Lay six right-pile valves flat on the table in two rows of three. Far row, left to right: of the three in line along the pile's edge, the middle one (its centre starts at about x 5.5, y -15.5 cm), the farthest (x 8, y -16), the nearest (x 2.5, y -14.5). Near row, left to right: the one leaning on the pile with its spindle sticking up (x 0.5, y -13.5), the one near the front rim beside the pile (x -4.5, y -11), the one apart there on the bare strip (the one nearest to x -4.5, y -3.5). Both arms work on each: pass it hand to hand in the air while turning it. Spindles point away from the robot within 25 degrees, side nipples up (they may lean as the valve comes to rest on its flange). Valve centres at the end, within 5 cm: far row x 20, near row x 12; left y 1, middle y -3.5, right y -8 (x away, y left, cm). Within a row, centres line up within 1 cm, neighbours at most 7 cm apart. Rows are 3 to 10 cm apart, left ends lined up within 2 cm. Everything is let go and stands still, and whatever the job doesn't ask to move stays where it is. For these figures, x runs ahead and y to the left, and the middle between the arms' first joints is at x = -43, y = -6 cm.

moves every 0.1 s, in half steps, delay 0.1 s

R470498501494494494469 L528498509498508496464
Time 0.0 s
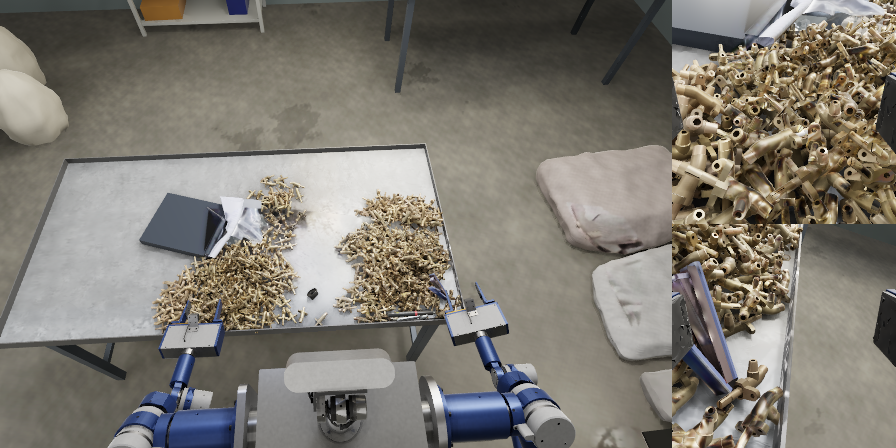C557 R598795379497539592595473514086e618776239 L401794368498538592600498503086e404777226

R436494501487486489470 L551496517496512490464
R436490503488486491490 L551494517496512490486
R438492503489486489500 L553494517496514490500
R432494503487484487500 L557496519497514488500
R438490505490486492500 L551494519496512490500
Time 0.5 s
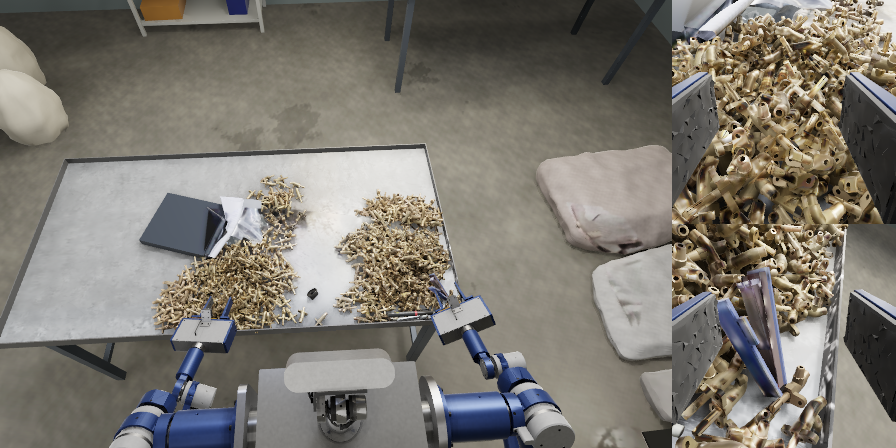C557 R585795379492550586589465529058e614782249 L414794371512541590599491491053e398780232

R438492503488484491500 L551494519496514490500e462512544
R430494503487482489500 L557494519495514488500e457512550
R438494505490484492500e445522557 L549494516494512492500
R438496503490484494500e445516557 L551494517496514490500
R430496503488482491500 L557494519497514488500
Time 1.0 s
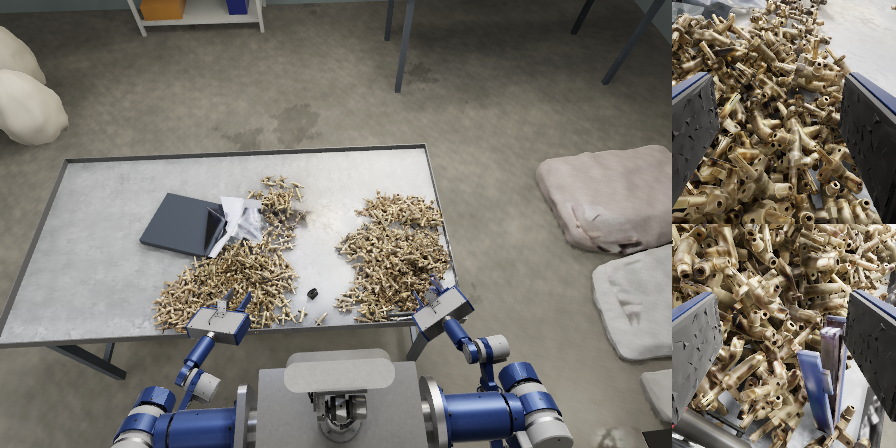C557 R568794380485560578579460546057e604788265 L429793376527543586596481479052e390784244

R438496503490484492500 L551492519496512490500
R436496503490484494500 L553492519495514490500
R430498503488482491500 L557494519495514490500
R438500503490482494500 L551492519496512492500
R438500501490482494500e477494559 L551494519495514490500e481500557
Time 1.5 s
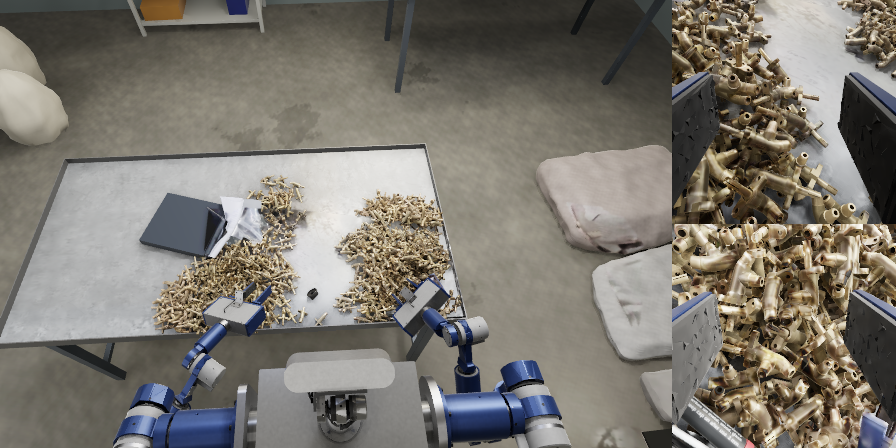C557 R551795380479570568567460562057e591790281 L445792381543543579590471467052e386786258

R432502501488480491500 L557492519495514488500e479498563
R438502503490482494500 L551492517494512492500
R438502503492482496500 L553494519494514492500
R432504501490478494500 L559492521495516490500
R438504501490480496500 L553492517495514490500
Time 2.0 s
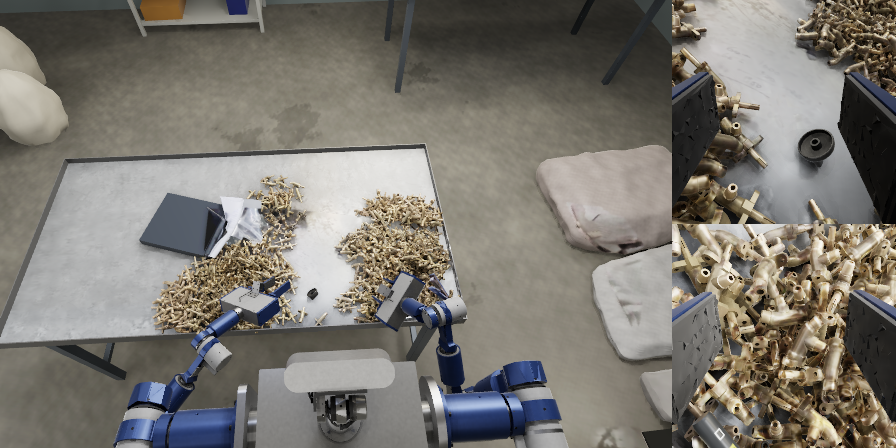C557 R534797380473578556552462577057e583787295 L460792385557544570582462457052e382786273

R442506503492484496500 L553490519495512490500
R444510503492484496500 L555492519495514490500
R452510504494486498500 L549492516494512492500
R474502503498492500500 L528494509496506496500
R486504503 L522494509498506496500
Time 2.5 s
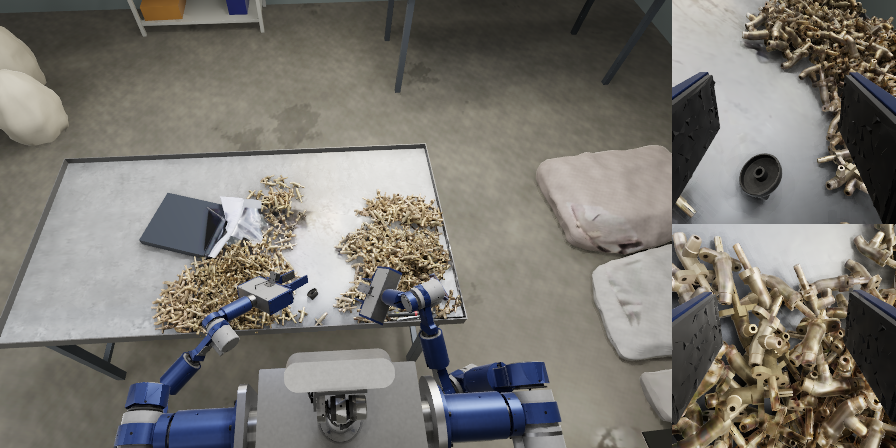C557 R520800381469583546538466586057e576784303 L473791389568542560573454450052e381784287

R488508503498498500500 L526494509498506494500
R488508503 L524494507496506494500
R490504504 L520496505496506496500
R492504504500498500500 L516494507
R494502502 L514494505498502498500
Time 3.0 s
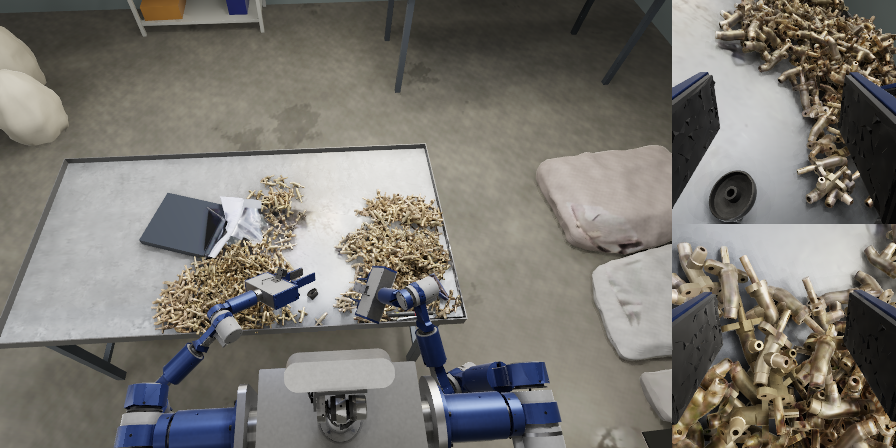C557 R518802382469584545536467587057e575783304 L479791391573541555568450447052e382782293

R494502502 L512496503
R494502502 L510496504498502498500
R494502502500498502500 L510496504498504498500
R494502502 L510494504
R496500502 L508494502500502498500
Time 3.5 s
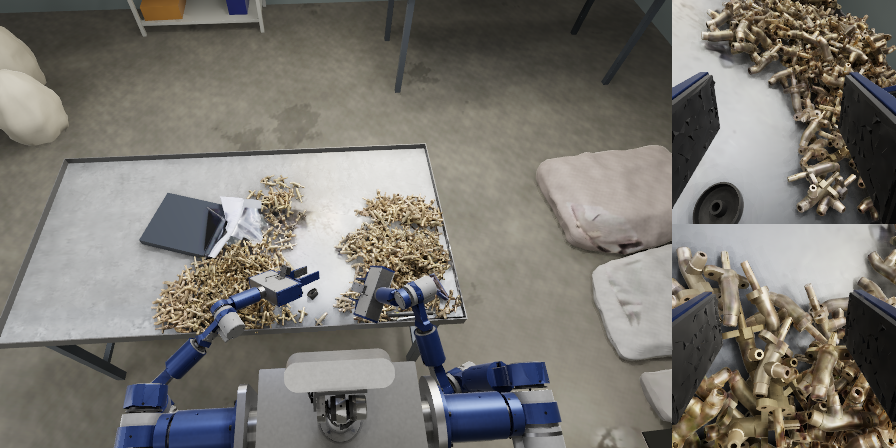C557 R516803383468584545535467588057e575783304 L482791392574541553567448446052e383781297

L504498500
hold
hold
L500496500
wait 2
R494490496489500489500 L496496494504500500500
R488480493477502479500 L493494488508500500500
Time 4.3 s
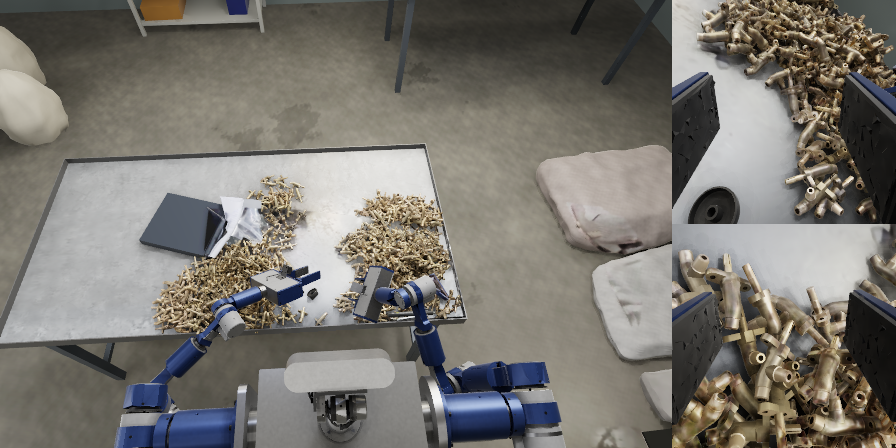C557 R516803382469585543535468588057e573782306 L483790392575540553566448445052e382781297

R484472495473502477500 L493494486508500500500
R484470497475502477500 L491496486508500500500
R492482502480542499500 L491496486510500500500
R496492502483584521500 L493496484508500500500
R496498498483594527500 L491496486508498500500
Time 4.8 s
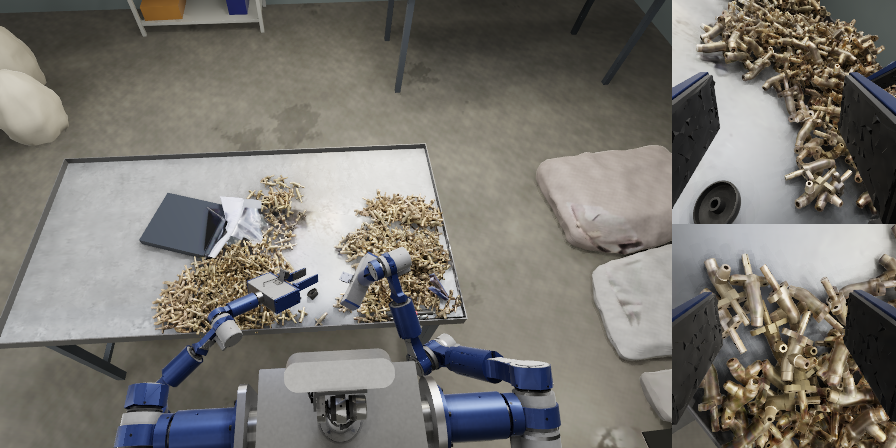C557 R513798381485595526553485584057e557769317 L481788389575535555566453441052e381782291

R498500498485594527500 L491496486510498502500
R498500498485594527500 L491498486508500502500
R498500498483594525500 L491496486508500500500
R496508500491550514500 L495496490508500500500
R496514502500508504500 L496500492
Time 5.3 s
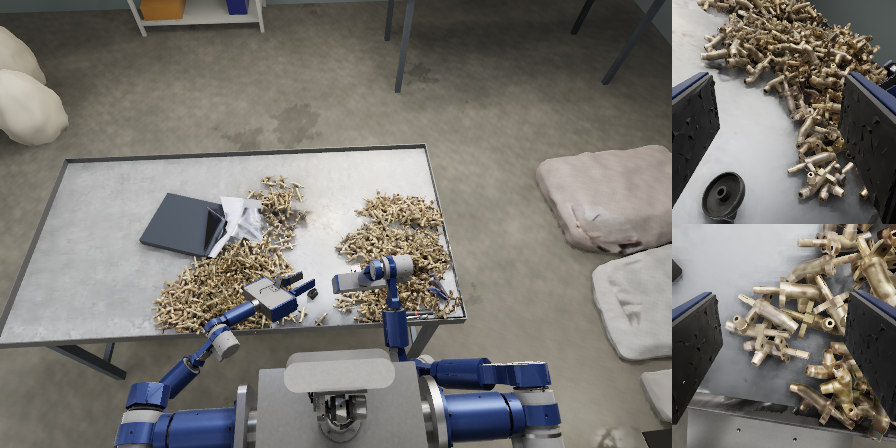C557 R513798381485595526598512515057e544766307 L479787385575531559566459438052e379783285

R498514504 L496500496
R498510504 L498498498502500500500
R500510502 L498498496
R500510502 L498500496502500502500
R498510502 L498498498
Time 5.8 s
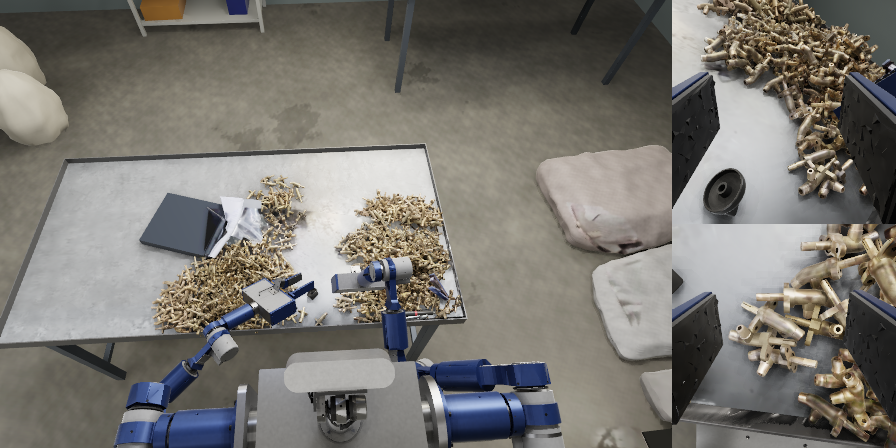C557 R512801382484595527598513512057e543766305 L478787384575530559567461437052e379784282

R498508502 L498498498502500500500
R500504502
hold
hold
hold
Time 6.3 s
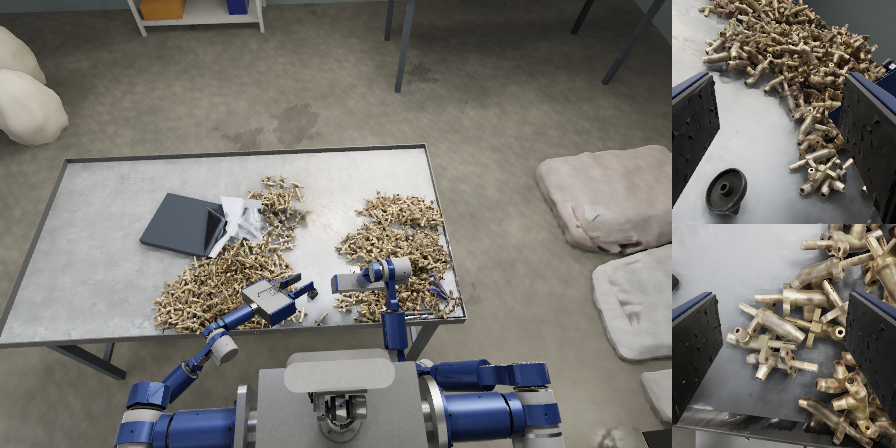C557 R512802382484595527598513512057e544767305 L478787383574530560567461436052e378784282

R500514502500500498460
R498528506500500498460
R498534506500500498479
R498532506500500498492
R498520504
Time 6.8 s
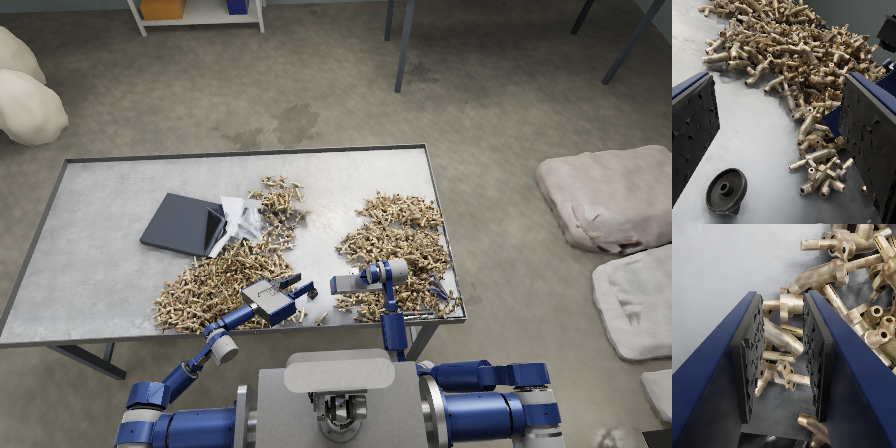C557 R511807384485595527599512512016e545768305 L478787383574530560567462436052e378784282

R498514506
R498516506
R498516504
R498512504
R498510502
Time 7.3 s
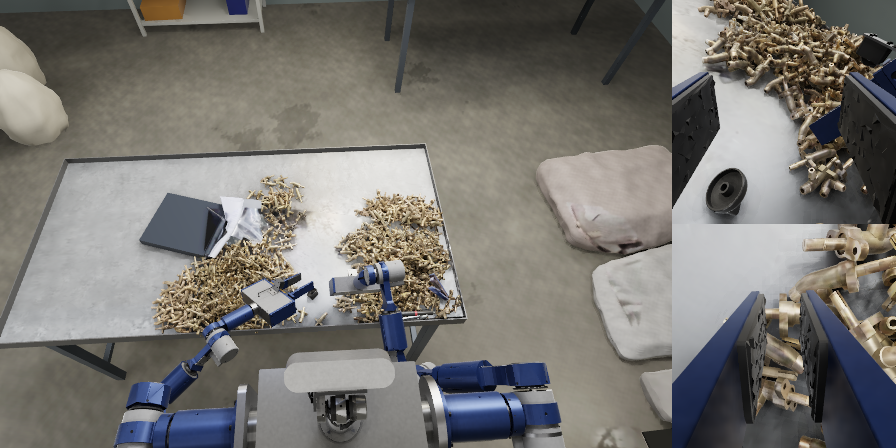C557 R511812385486595527599511513015e545768304 L478787383574530560567462436052e378784282

R498510502
R498510504
R500510504
R500508502
R500504500500500500485
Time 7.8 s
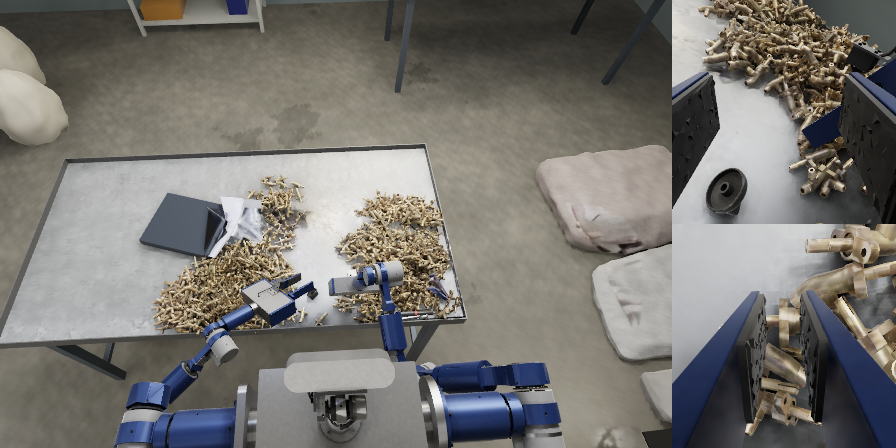C557 R510814386486595527599511513015e546769304 L478787383574530560567462436052e378784282

R500502500500500500485
hold
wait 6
R494494502 L502502498
R486490503 L506504496
R482490503 L508504496
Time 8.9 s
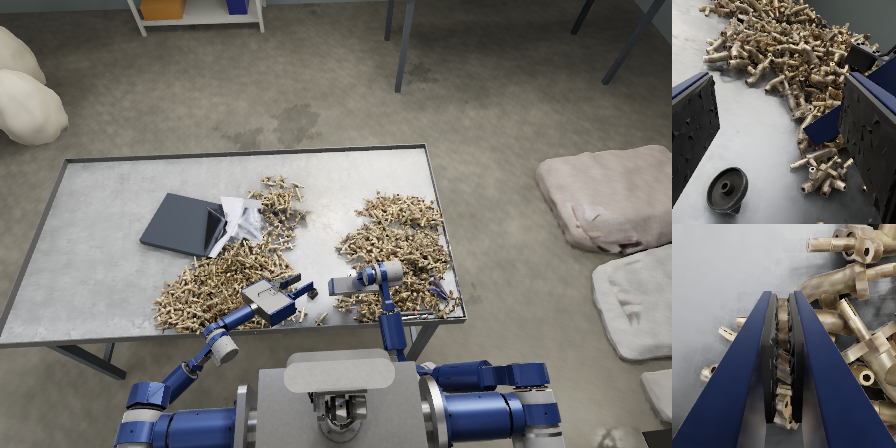C557 R510815386486595527599511512004e546768305 L478787383574530560567462436052e379784281

R482490503 L508504496
R484482505500502504497 L506504496
R486474507498504506497 L506504494
R492464508496508510497 L508504496
R498454508495512516497 L508504496
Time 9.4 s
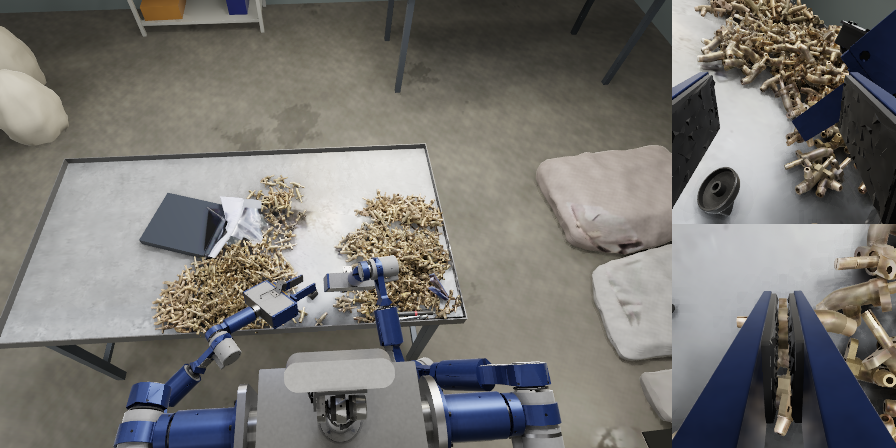C557 R506811387484595526599514510004e543765307 L480787382574530560567462436052e381785280

R506458508491516520497 L506502498
R509460510489520521497 L504502500
R514468509487522523497 L504502502
R516476509487522525497 L504502502
R514480509485522525497 L504502502
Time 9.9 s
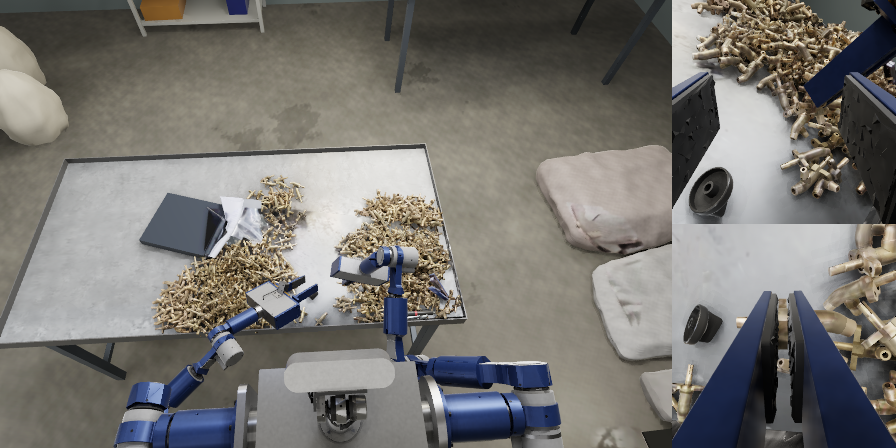C557 R508801389469593520594533490004e540761311 L481788382574530560567462436052e382785280

R512480509483522525497
R508482508483520525497 L502500502
R506484508481520525497 L504502502
R504488508479520523497 L504502502
R502488510479520523497 L504500504
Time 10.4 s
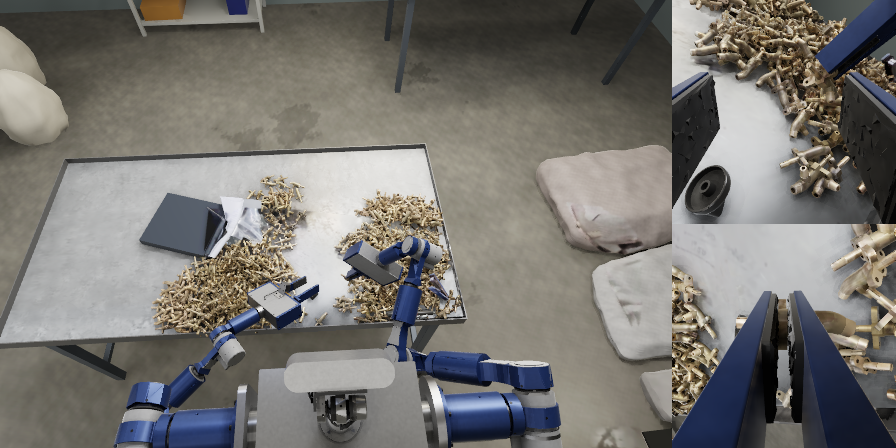C557 R511796392451586514579550465004e539756316 L482789382574530560567461436052e383786280

R498490508479520523497 L504500502
R494490508479518521497 L502500502
R492494508477518521497 L502502502
R490496507475516521497 L504502502
R488498507475516521497 L504502502
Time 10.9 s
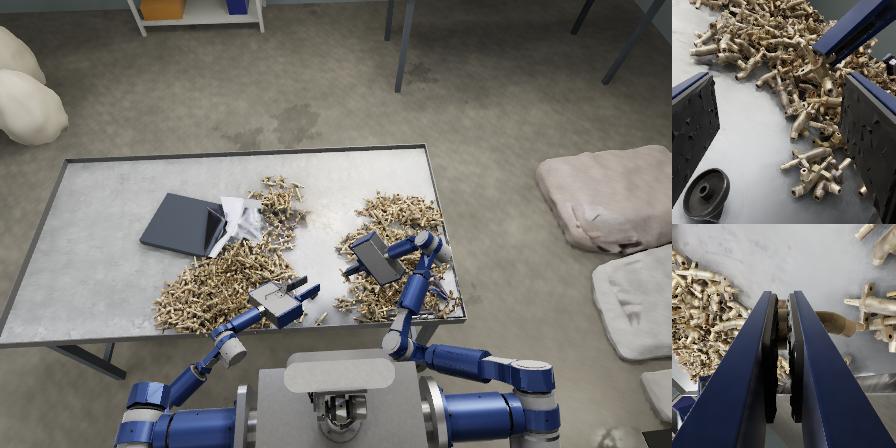C557 R509794394436576506559554441004e540752323 L483790383574530560567461436052e384786280

R486498507475516521497 L504500504
R482500507473514519497 L504500504
R480502507473514519497
R480504507473512519497 L502502502
R480506505477510515497 L504502502
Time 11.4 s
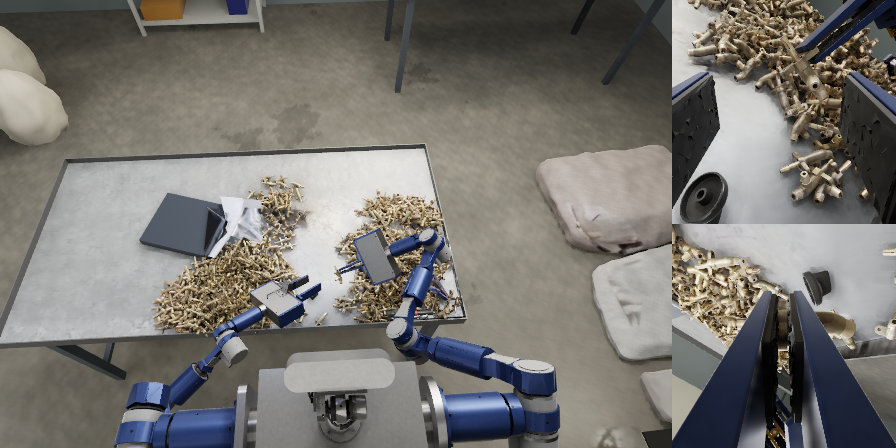C557 R504794395423563498540546420004e542749329 L484790383574530560567461436052e385786281

R484504505483508511497
R488504503486504507497
R490504504490504505497
R490502504492504506497 L502500502
R490502502490502505497
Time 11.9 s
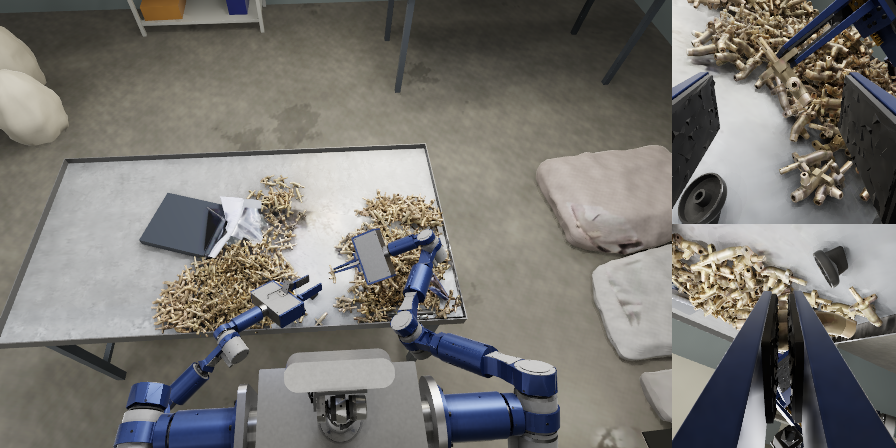C557 R500796396417556494531536412004e545748332 L484790384574530560567461437052e385786281

R492502502490502505497
R492504502492504506497
R494502502496502504497
hold
hold
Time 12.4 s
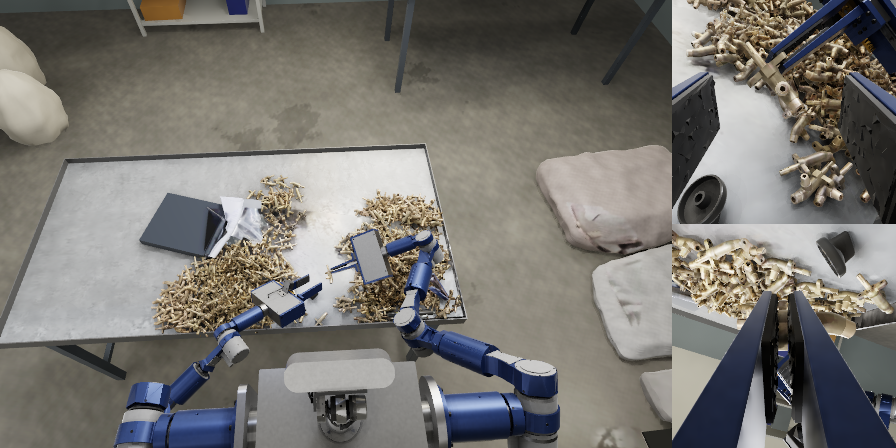C557 R498797396415552492528531409004e547748334 L484790384574530560567461436052e386786282

hold
hold
L517506513504496502470
L531512522508496502470
L525510515506498500489
